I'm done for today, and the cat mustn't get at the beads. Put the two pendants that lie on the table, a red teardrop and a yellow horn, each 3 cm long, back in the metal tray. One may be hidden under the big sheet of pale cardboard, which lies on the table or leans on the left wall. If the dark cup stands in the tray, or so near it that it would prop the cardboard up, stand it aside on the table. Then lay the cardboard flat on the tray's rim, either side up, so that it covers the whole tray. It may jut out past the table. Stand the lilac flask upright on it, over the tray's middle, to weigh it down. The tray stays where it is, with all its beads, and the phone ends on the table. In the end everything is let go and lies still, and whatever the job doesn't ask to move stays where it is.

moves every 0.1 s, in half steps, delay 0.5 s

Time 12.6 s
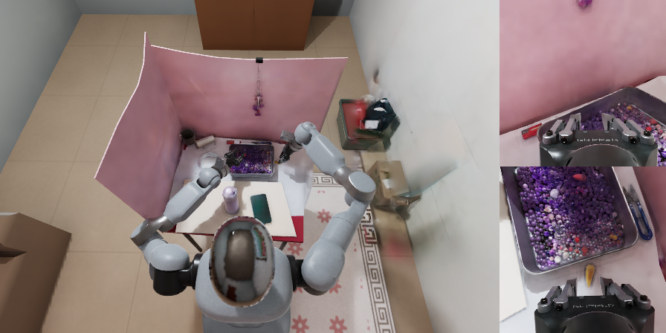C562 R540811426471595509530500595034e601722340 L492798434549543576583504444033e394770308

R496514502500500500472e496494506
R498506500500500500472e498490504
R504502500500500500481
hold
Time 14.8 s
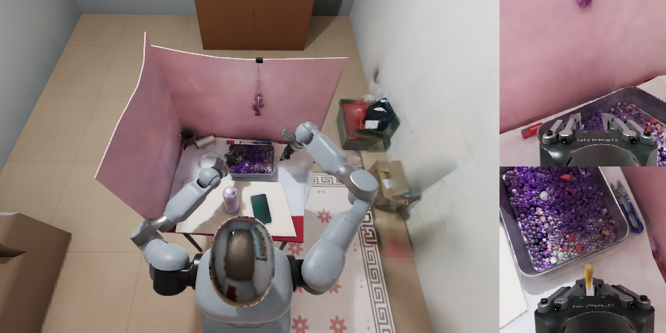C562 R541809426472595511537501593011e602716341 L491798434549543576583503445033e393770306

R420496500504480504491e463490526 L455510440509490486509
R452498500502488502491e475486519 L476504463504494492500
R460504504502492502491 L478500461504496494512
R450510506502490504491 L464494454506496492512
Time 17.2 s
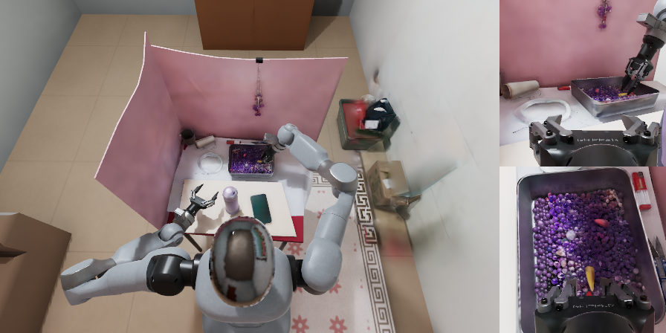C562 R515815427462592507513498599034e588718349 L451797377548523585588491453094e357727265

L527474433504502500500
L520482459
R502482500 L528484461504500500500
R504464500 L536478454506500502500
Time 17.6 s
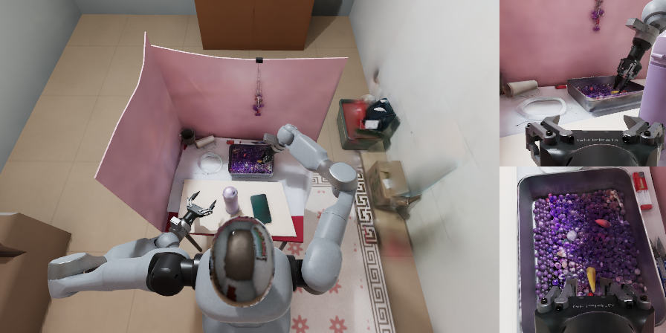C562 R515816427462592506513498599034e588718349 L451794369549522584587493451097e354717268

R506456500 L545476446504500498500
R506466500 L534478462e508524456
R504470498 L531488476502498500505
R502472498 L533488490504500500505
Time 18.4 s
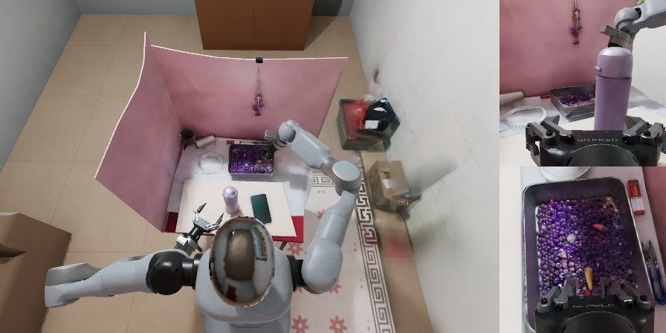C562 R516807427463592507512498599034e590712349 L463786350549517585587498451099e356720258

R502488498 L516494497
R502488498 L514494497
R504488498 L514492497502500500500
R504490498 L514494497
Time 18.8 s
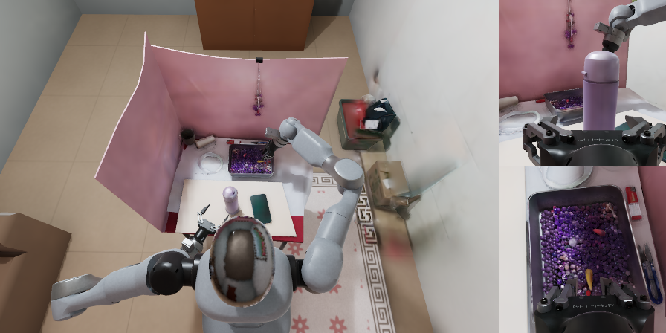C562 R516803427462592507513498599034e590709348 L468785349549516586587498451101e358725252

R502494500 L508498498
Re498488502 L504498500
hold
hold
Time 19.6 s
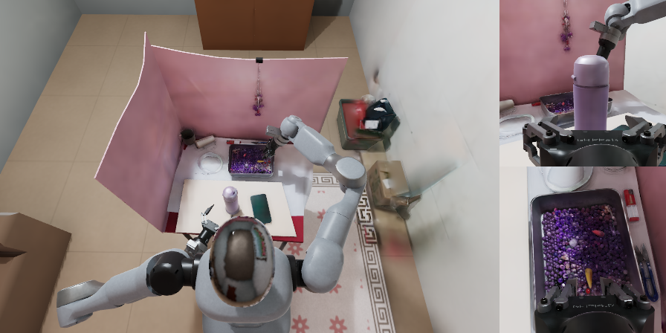C562 R517800427462592507513498599034e591706348 L471783348549515586587499451101e360730248

R506502452508466492514 L513502525
R507502446508464492510 L511506525
R507502444508462492515 L511506525
R507502446510462493510 L511506525
R507502446510462495515 L513506525
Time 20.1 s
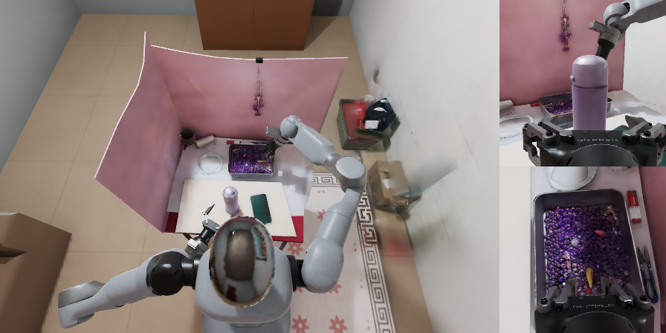C562 R517800424463593506504495600040e592704348 L473783350549515586587499451101e361733248

R507504446508462494510 L513506527
R509504448508462492515 L511508525
R509504448510462493510 L511506525
R511502448510462493514e525494483 L511506521
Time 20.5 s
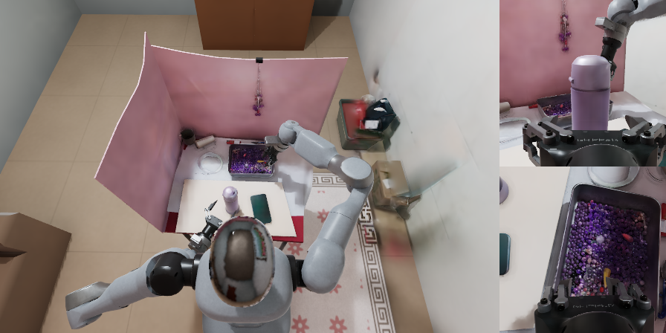C562 R518800414467594503477488597056e595700345 L476784355549515586587499451101e364739247

R512504451510464495510e525498481 L509504518
R506504450508464494513 L507506516
R509504448510462493508 L507506518
R505502448510462493510 L503506512502500500460
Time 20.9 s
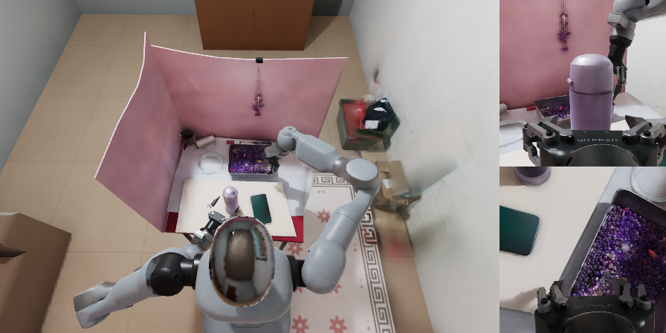C562 R519801404471596502451483585073e599697343 L478785360549515586587499451101e367746247

R503502446510464491506 L500504504502500500460
R499504444512464491508 L498504500500500502460
R495502440512464491505e513494489 L500502500500500500460
R493502438513464489505 L500502500500498500460e504504494
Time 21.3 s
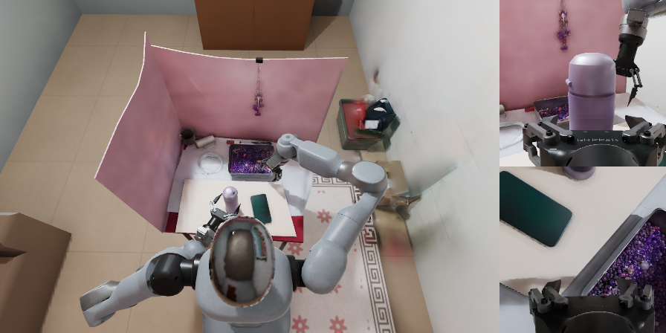C562 R521802395476597503429480568087e603695340 L480785363549515586587499451101e370750248

R487502437513464489500 L498502500500498500460
R485502437513464489500 L498500500500500500460
R485502435513464487500
R483502435513464487500
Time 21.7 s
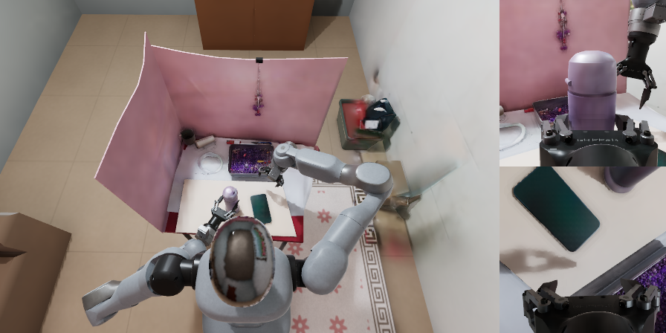C562 R522802386482598506413481545096e605692338 L481786364549514586587500450069e370751248

R483502435515464487500e488496509
R487508437513466487500e485502511 L500488500
R485512439510470491500 L500478500
R488510455506478492500 L502474502
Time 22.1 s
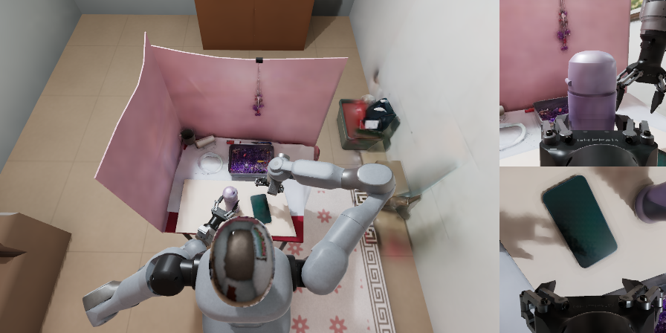C562 R519802375488598513403486521098e604690338 L480786364549514586587500451069e371751248

R494516466504486494500 L502470502
R495520480504488496500 L502468502
R497522478502490496500 L502472502
R497518482502492496500 L504474502
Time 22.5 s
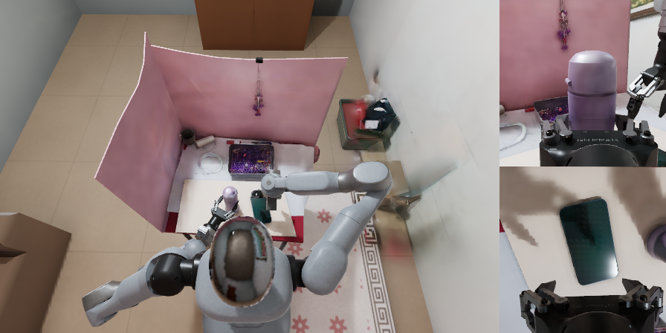C562 R516803363493597521400494495098e601689340 L480785363548516586587500451069e370751248

R497516484502494496500 L504476502
R499514486502494496500 L502476502
R499514486500494498500 L502478504
R499514486500494498500 L502478504
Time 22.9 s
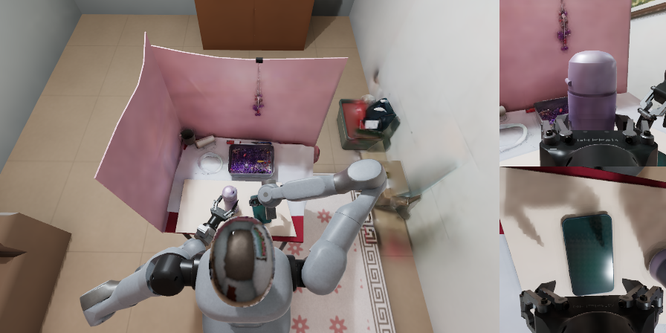C562 R515806360494597524401497488098e598689342 L480783363549516586587500451069e369749248

R498510490 L502480502
R500506492 L502482502
R502502496 L504486502
R502502496 L504484502
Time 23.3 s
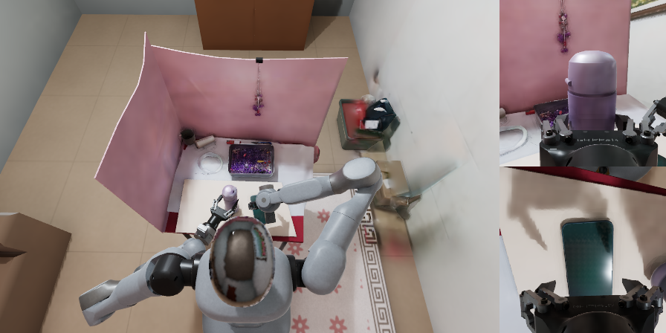C562 R515809358495596526401499483098e596691344 L480781363548516586587500451069e369749248

R500502496 L502484502
R500502496 L502488502
L500494502
L500496502
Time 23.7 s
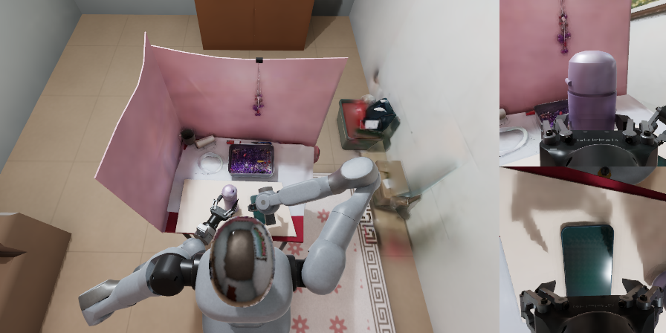C562 R514810357495596526402500482098e595691345 L480780363549516586587500451069e369749248

hold
hold
hold
hold
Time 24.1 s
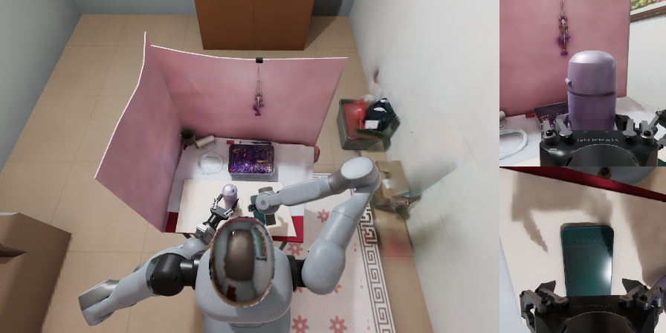C562 R514810357495597526402500482098e595691345 L480779364549515586587500451069e369749248

R500520504
R498540506
R500546506
R500538508
R500528508
R500524508
R500514506502500500473
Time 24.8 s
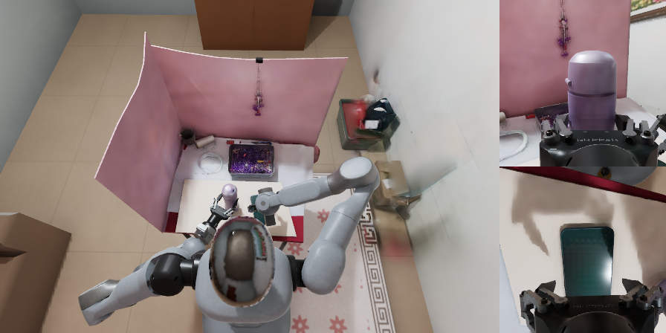C562 R514813357495597526402500481098e594693345 L480779364549515586587500451069e369749249

R500504504502500500473
R500500502500500500479
R498500502500500500486
R498500502500500500486
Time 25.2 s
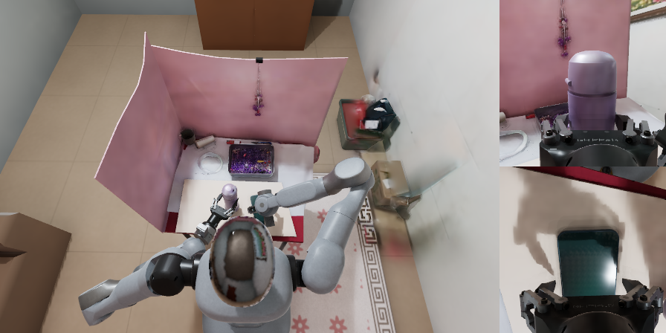C562 R514820358495597525402500481098e592697347 L480779364549515586587500451069e369749249

R498500502500500500486
R500488502
R500478502
R498464504
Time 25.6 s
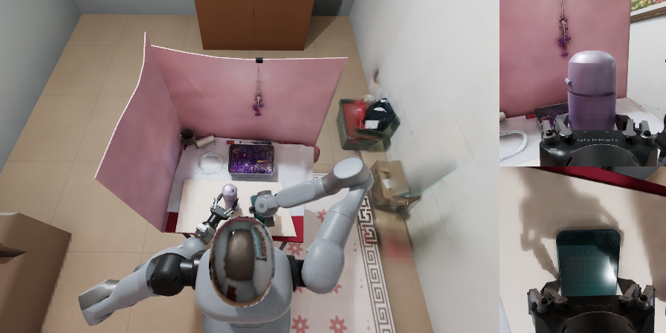C562 R514820358495596526402500481086e592697347 L480779364549515586587500451069e369749249

R500458502
R500458504e519486487
R500462502e519488487
R498476502
R498488502
R502496502
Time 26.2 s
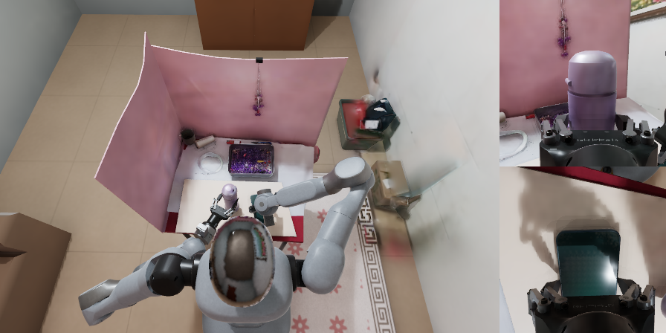C562 R514815358495597526402500481086e593695346 L480779364549515586587500451069e369749249

R502496502
hold
hold
hold
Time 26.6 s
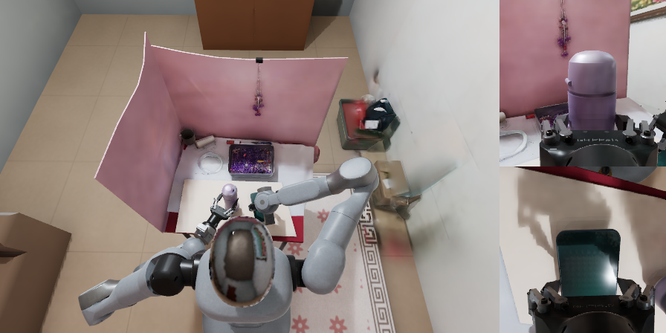C562 R514811358495596526402500481086e594693345 L480779364549515586587500451069e369749249

hold
R515492525500510502490 L494496508500498500490
R530486550500520502490 L487492515500496500490
R529486554502520502490 L487492515
R529488554500520502490 L487494513500496502490
R535488558500522502490 L487494513498494502490
R540484572502526502490 L487492515500494500490
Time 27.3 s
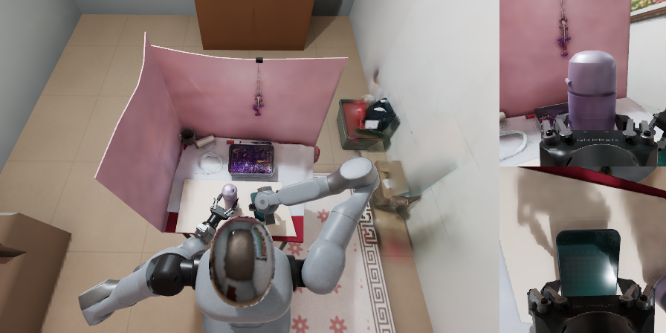C562 R516810360496597525401500485086e596692344 L480778365548514586587500451069e368749249

R541486568500524504490e527508481 L487490515500494500490
R541486568500524504490e525512483 L483492517
R543488568500526502490 L485490517500494500490
R543492566500522502490 L483488519502494500490
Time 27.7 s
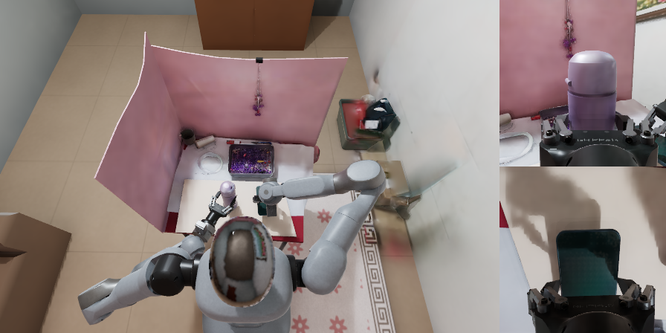C562 R522807371498597526400498500086e601692340 L477777368545515588589500454069e368749249

R547496566498520502490 L483490519500494500490
R549496564498520502490 L481490519500494500490
R547502566500512500490 L481488519500494500490
R549510562498506500490 L481488519500494502490
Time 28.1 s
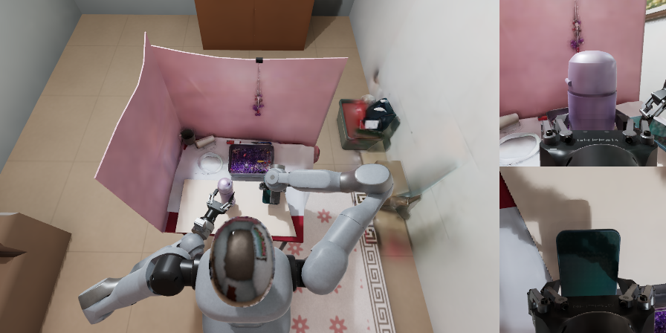C562 R529805382500597525401497514086e605692338 L474775371543515589590500457069e369749250

R551516561498506498490e506522500 L481488521500494502490
R549520562500504498490e502526504 L483488521500494500490
R541524564500498498490 L481488521500492500490e510514498
R539524566500496496490 L481488519500492500490
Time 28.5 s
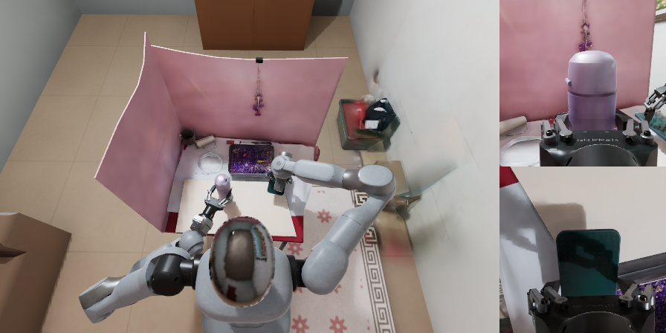C562 R537804394502597524403496525086e607693337 L471773374539515591592499461069e369750250

R537528566502494494490 L483488519500494500490
R533532566504490496490 L481486521500494500490
R531534562504490496490 L481486521500492500490
R524542543502496496490 L479484523502492502490
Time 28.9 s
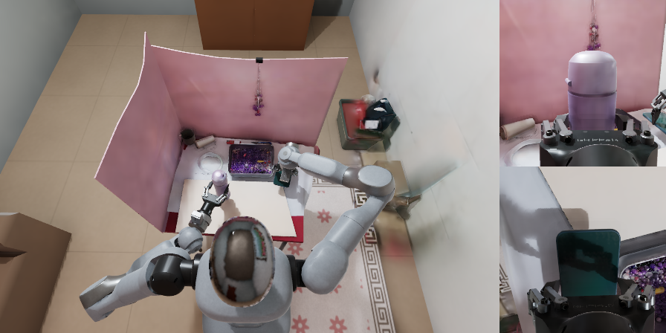C562 R547808408503597523403497524086e606697338 L467770379534515593594500465069e369751251

R513550525500498496490 L477482527500492500490
R504546508e492534508 L472480531500490500490
R502534502e498528502 L472478531500490500490
R500516500500500502518 L473480529500490500490
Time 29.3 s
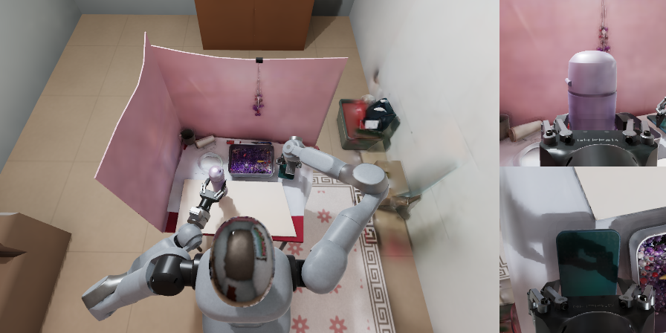C562 R552813419504597526402499518086e603700340 L464768382531515594595499469069e371753252

R502506502502500500518 L473478529502490502490
R502502502502500500515 L475480529500490502490
R500502498500500500505 L473480529500490500490
L475480527502490500490
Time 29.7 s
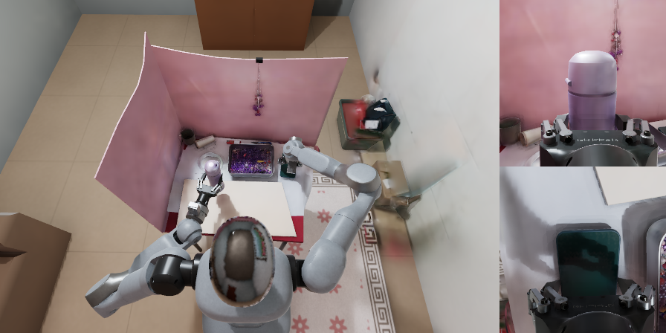C562 R554821421505597525401501517086e601704342 L459764388525515596597499475069e372756254

L475482527500490500490
R500478496 L477488525498492500490
R500458496 L479488521500494502490
R498452500 L483492515500494502490
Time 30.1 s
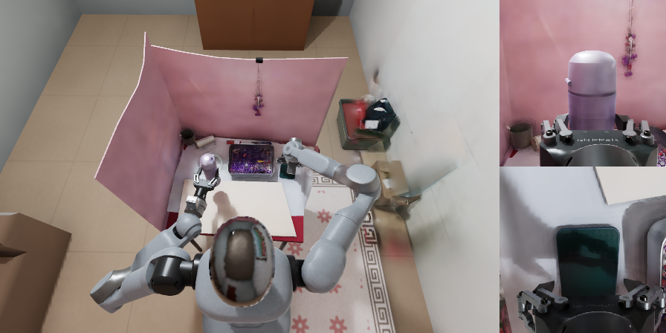C562 R554821422504596526401500517102e601705342 L455759393519515597598500481069e374760257

R498460500 L487496511
R498470496 L489498511500496500490
R498474498 L490498509
R498478498 L490500507
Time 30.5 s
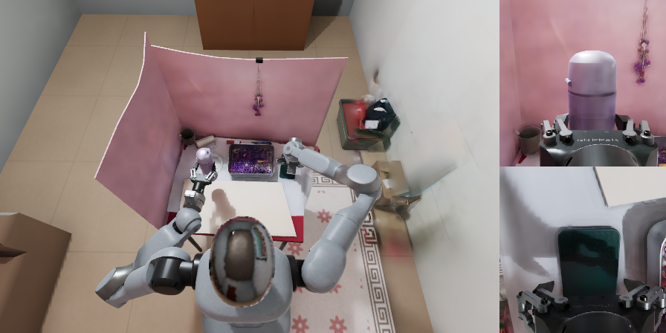C562 R554817421505596526401500517102e602704341 L451756397514515598599500486069e376763261

R498480498 L492502506
R500482498 L492500508498496502490
R498484498 L492502508
R500484500 L496500506e489490513
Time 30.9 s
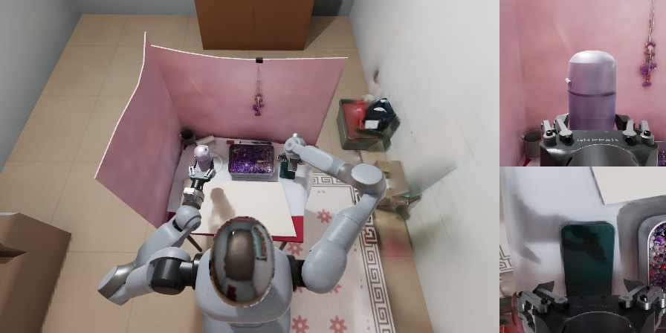C562 R554811421505596526401500517102e604700340 L449754399512514598599500488069e377764262

R498486500 L496504504e485486511
R500492500 L496502504
L496504502
L496504502
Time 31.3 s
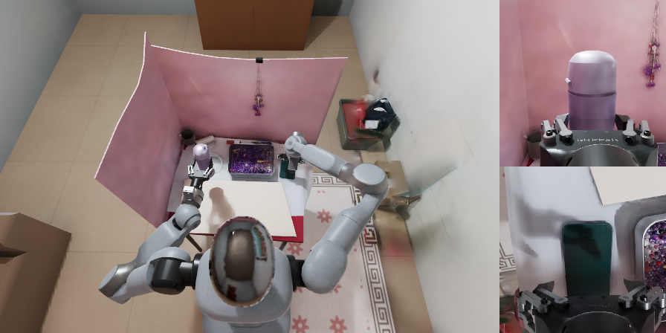C562 R554808421505596526401500517102e604699339 L448753400510515598599500490069e377764263

L496506502
L496506502
L496504500
hold
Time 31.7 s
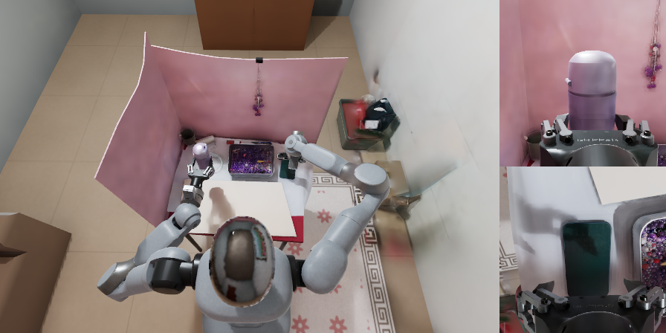C562 R554806421505596526401500517102e605698339 L448753401510515598599500489069e376763265

hold
hold
hold
R470492497506498508487
R440484493511496515487
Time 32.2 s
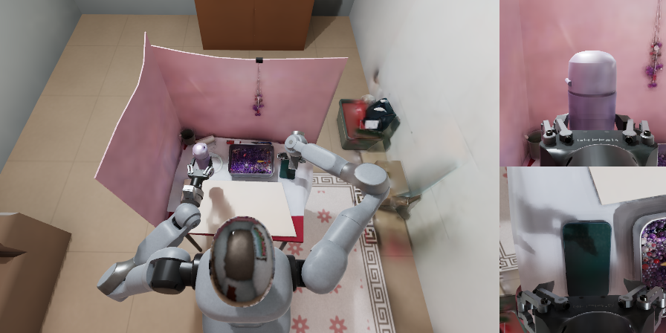C562 R554806420505596526401500517102e605698339 L447754401510515598599500490069e376763265

R444486493511496513490
R444488491509496512481
R436486489511498517484
R427486486513500519488
R451494488507500512500
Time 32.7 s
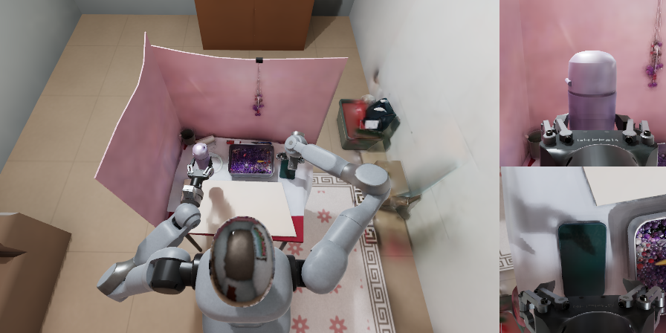C562 R547804420498595531401493516091e606698338 L447754401510515598599500490069e376763265

R451496486505500512486e506522496
R441490487509504516486e506528496
R425490478509504518489
R451496484505502510500
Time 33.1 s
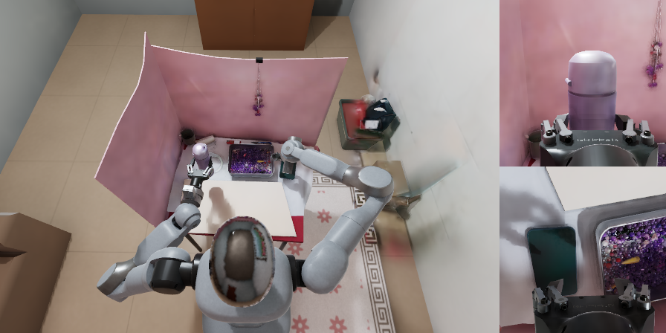C562 R535801418488592538403482514074e608700336 L447754401510515598599500490069e376763265

R451496484503504512488
R437494483505508516488
R421494474505508518491
R445500479503504512500
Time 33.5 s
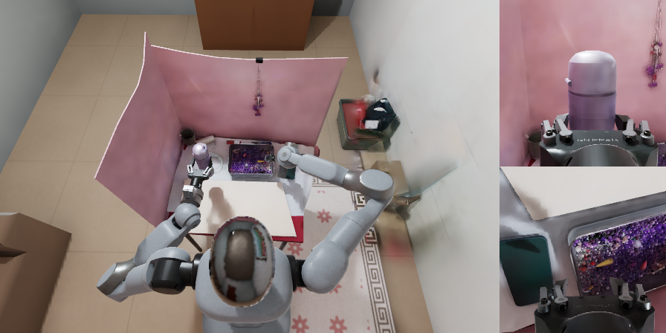C562 R525799416481588544405472516061e609703336 L447754401510515598599500490069e376763265

R447500479501508512490e492530508
R439498479501514516491
R419498468503512520493
R447500477501506512500
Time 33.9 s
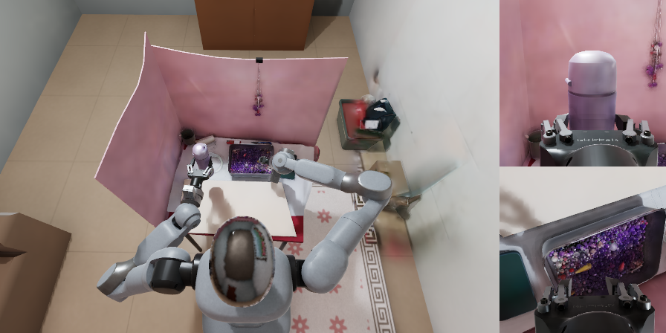C562 R513797413474584548410461520049e608707337 L447754401510515598599500490069e376763265

R447502477499508512491
R437498483499514516491
R419504472499512520493
R447502481499506512500e480540509
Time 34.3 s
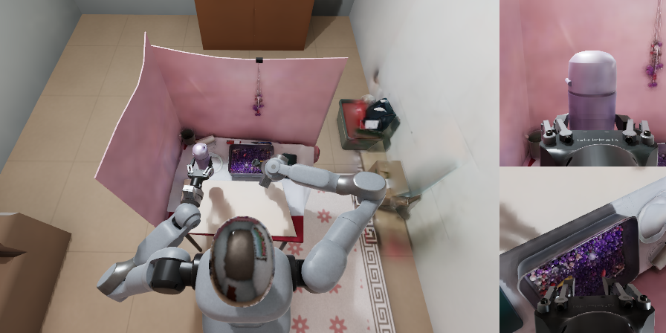C562 R503796410471580553416452526041e605711339 L447754401510515598599500490069e376763265

R449508483495506512492e476544509
R434506489493512518493
R421510486493512520495
R448506491495508512500
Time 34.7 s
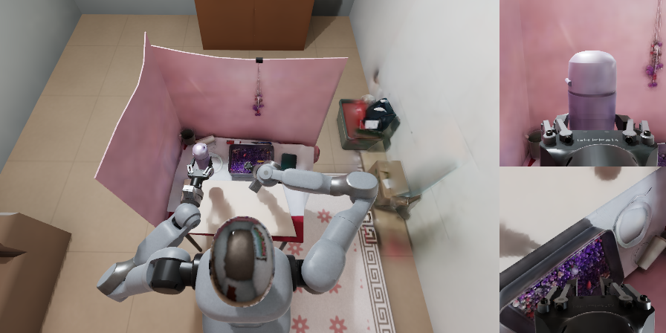C562 R491796406466576555425443533032e600718342 L447754401510515598599500490069e376763265

R452516500492506510495e468550504
R441522509485506513495e458562502
R432528507483506515500
R456520508489506511500
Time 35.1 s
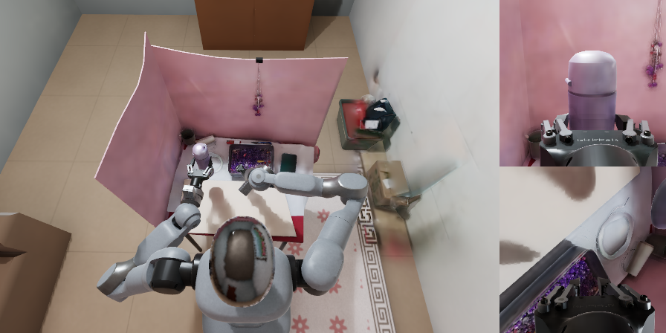C562 R480797404463574555433437540025e595725343 L447754401510515598599500490069e376763265

R472524507494504508500
R480532505494502504500
R482534503494502504500e480538491
R484526501496502504500e485540489
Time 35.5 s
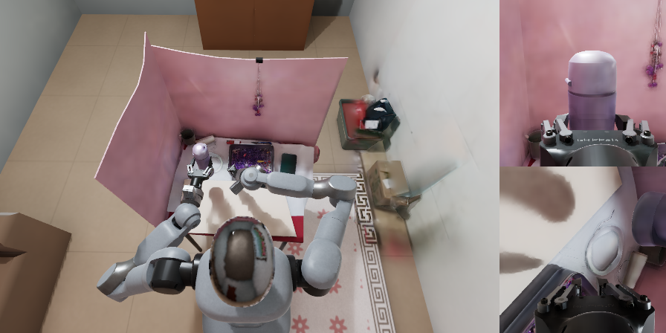C562 R469800404458576550440435548021e588733345 L447754401510515598599500490069e376763265

R488524499496502504500
R488518501
R490516504496500502500
R490514502
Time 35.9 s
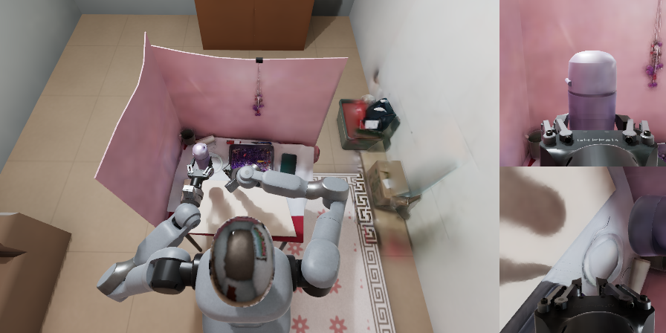C562 R464805405456576548444435551021e584739345 L447754401510515598599500490069e376763265

R490514502498502502500
R490514500e488526491
R494510500e490522492
R496506500
